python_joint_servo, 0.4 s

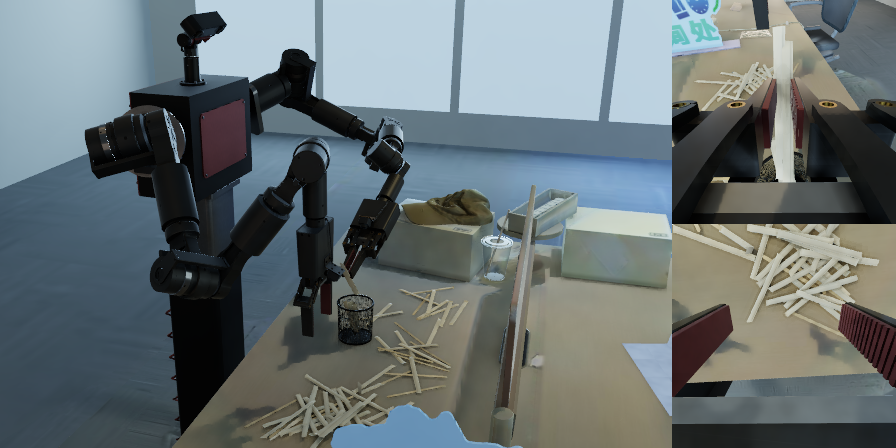R joints -69 60 127 -110 45 143 16, 446 -434 181, 0 2 -100, -1 -100 -2, 86. L joints 20 77 -25 -70 -111 29 49, 427 -189 198, -8 -90 -43, -100 9 -1, 12. Camera 943 -1675 885, -32 88 -34, 94 35 0
right.servo_j([-1.207, 1.056, 2.210, -1.921, 0.793, 2.488, 0.279])
right.gripper.move(0.086)
left.servo_j([0.351, 1.348, -0.439, -1.221, -1.933, 0.503, 0.849])
left.gripper.move(0.012)

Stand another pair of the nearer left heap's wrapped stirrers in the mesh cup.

left.servo_j([0.448, 1.375, -0.514, -1.178, -1.980, 0.521, 0.996])
left.gripper.move(0.007)
